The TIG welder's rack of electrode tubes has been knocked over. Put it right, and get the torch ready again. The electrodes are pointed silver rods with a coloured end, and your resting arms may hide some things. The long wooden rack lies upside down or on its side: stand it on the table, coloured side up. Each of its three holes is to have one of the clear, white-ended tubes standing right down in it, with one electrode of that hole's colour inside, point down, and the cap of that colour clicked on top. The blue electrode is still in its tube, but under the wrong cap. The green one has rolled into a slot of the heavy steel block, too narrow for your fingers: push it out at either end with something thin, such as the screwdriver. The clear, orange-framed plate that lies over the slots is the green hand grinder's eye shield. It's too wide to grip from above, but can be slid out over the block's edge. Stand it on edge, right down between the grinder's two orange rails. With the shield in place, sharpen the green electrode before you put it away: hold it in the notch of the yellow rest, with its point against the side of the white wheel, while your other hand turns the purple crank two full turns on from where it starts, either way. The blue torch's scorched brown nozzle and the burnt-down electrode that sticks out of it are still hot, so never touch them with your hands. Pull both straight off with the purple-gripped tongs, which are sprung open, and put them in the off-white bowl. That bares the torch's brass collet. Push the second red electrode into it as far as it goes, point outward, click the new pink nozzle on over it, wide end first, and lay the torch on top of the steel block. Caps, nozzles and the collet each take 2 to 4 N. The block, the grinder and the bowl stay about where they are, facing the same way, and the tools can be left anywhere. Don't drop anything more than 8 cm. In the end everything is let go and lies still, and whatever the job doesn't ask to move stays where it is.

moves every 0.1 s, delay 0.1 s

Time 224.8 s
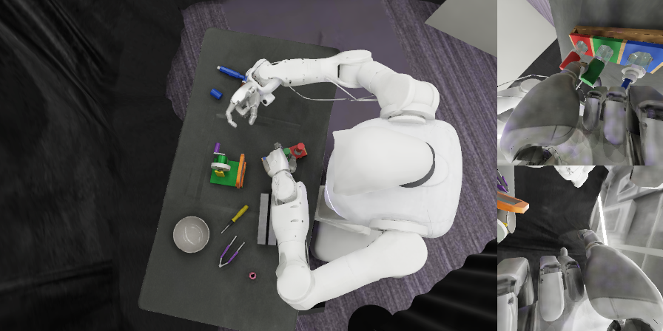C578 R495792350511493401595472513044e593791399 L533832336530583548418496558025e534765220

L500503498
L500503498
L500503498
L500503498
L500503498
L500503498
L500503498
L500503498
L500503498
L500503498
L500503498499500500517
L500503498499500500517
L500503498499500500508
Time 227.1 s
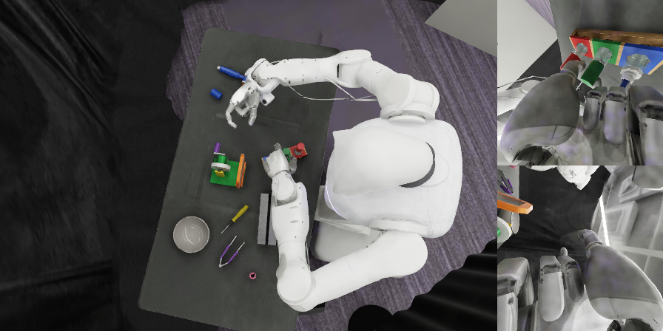C578 R495793350512496401595472513044e592791400 L533832334530583546419497558035e534765219

R491522500521496501500 L492480490
R490525503525495503500 L494484492
R489528505529494505500 L496489495
R490526508529493508500 L498495498
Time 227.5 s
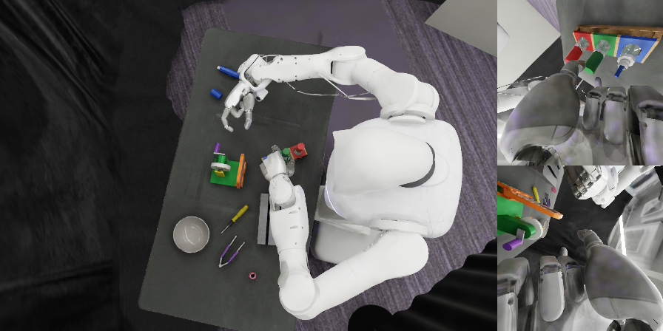C578 R491804350519533407595471509044e585785401 L530824330530583546419497558035e536760214

R491524510528493510500e485481506
R490522514527493512500e488481506
R490520517526492513500
R490519519525491514500
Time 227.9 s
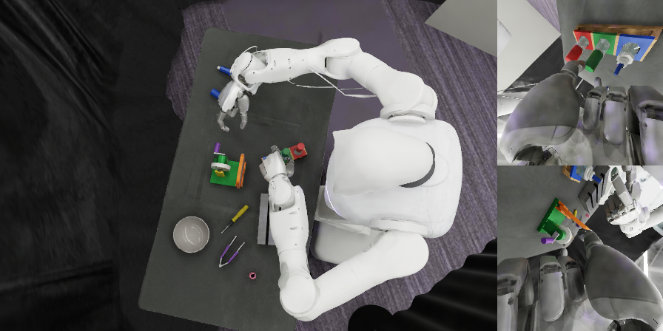C578 R487816354519571433598483510044e578778403 L530824330530583547419497558035e536760213

R489518521525491516500
R489516521524490516500
R490516521524490515500
R490515523524489516500
